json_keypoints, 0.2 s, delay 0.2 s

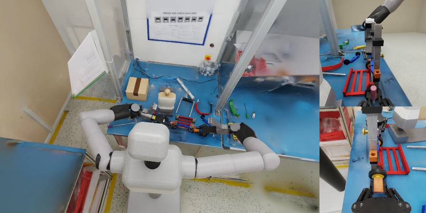R 324 -274 29, 12 85 -52, 99 -15 -2, 22. L 354 -78 51, -17 -94 -29, -98 18 0, 20. Camera -199 -34 1173, 52 3 -85, 7 -100 1
{"right": {"points": [309.6, -375.4, 91.2, 303.6, -270.5, 29.6, 344.9, -276.9, 28.8]}, "left": {"points": [373.9, 35.5, 85.1, 334.0, -74.2, 50.8, 373.2, -81.2, 50.8]}}

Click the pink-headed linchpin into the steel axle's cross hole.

{"right": {"points": [309.7, -375.4, 91.3, 297.4, -269.6, 29.6, 351.0, -277.9, 28.7]}, "left": {"points": [378.1, 54.8, 91.5, 338.7, -55.0, 57.5, 376.6, -61.9, 57.5]}}
